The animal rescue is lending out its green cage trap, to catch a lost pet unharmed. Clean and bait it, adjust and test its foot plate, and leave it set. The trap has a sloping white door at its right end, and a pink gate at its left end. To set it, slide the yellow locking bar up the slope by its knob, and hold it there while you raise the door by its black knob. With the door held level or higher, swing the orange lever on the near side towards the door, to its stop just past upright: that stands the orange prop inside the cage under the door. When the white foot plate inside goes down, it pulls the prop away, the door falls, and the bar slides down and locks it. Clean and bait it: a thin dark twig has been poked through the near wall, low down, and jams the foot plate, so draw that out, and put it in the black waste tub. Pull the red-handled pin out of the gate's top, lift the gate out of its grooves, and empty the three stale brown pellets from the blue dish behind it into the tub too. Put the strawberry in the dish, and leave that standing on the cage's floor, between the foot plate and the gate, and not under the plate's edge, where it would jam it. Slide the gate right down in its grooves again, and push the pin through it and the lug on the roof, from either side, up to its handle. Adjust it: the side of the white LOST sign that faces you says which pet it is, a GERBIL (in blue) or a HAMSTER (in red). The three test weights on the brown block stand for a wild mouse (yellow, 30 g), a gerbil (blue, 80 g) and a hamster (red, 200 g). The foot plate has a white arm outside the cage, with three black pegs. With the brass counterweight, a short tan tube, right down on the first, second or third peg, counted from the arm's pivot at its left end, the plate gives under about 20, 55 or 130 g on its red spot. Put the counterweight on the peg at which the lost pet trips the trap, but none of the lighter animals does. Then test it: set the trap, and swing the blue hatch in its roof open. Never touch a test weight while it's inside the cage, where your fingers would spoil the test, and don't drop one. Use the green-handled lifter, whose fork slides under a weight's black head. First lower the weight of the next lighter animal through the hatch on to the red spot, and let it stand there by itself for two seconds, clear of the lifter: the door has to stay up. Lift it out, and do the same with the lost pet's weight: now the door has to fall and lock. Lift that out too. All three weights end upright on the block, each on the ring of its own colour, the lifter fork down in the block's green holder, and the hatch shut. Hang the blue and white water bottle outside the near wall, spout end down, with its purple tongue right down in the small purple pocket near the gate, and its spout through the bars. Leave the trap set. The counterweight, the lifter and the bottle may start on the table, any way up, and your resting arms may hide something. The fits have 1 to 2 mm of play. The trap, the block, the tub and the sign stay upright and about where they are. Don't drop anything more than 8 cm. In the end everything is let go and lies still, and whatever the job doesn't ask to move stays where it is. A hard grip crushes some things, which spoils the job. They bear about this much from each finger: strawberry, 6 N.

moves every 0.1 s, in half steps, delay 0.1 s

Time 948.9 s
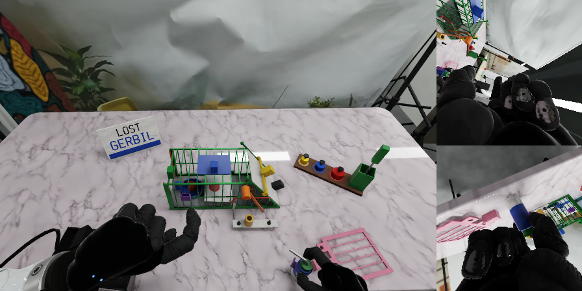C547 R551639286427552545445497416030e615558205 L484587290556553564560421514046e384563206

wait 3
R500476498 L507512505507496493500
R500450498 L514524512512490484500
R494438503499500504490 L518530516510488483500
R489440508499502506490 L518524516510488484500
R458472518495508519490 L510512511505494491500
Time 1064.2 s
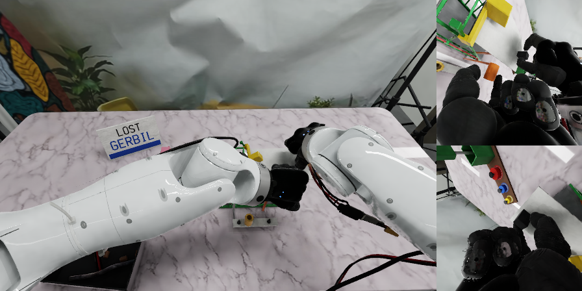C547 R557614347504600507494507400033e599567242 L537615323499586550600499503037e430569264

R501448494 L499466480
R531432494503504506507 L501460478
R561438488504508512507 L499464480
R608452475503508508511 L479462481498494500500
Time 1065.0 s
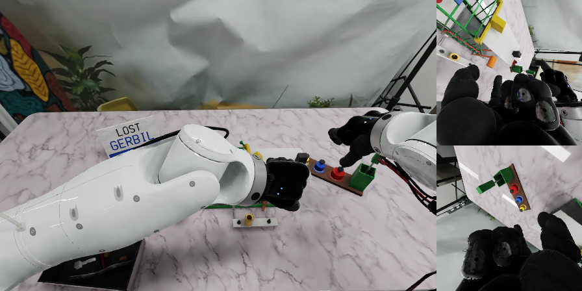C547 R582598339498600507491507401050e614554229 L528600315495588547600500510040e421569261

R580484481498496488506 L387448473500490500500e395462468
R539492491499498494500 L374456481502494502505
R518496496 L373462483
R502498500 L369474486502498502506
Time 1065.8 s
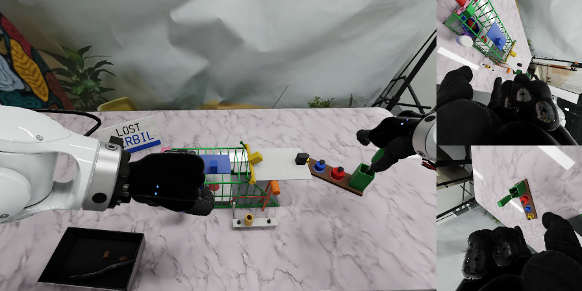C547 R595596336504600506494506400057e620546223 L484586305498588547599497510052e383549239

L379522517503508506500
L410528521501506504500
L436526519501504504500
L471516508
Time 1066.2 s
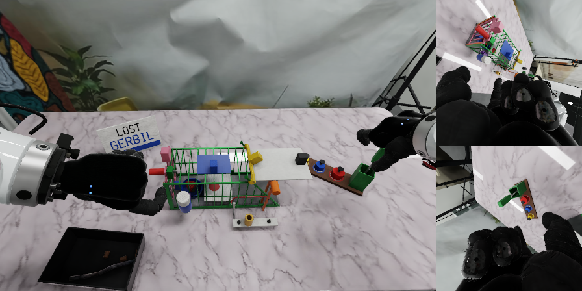C547 R595596336504600506494506400057e620546223 L464589308499587550600499503055e376540229

L486508504
hold
hold
hold
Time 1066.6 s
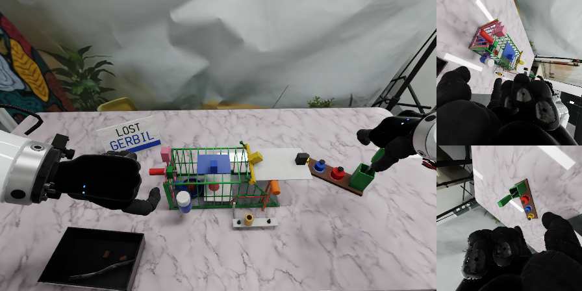C547 R595596336504600506494506400057e620546223 L462590309499587550600499503055e376539228

hold
hold
hold
hold
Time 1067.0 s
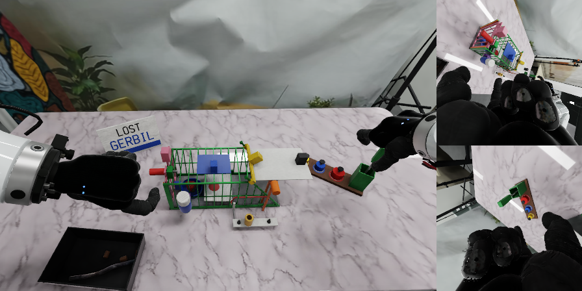C547 R595595336504600506494506400057e620546223 L462590309499587550600500503055e376539228

hold
hold
hold
hold
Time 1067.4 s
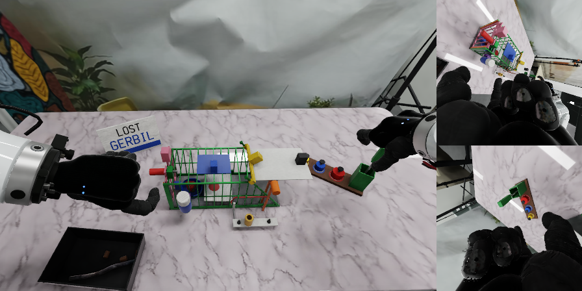C547 R595595336504600506494506400057e620546223 L462590309499587550600500503055e376539228

hold
hold
hold
hold
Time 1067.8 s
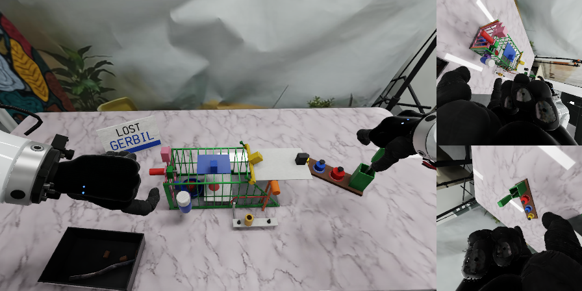C547 R595595336504600506494506400057e620546223 L462590309499587550600500503055e376539228

done
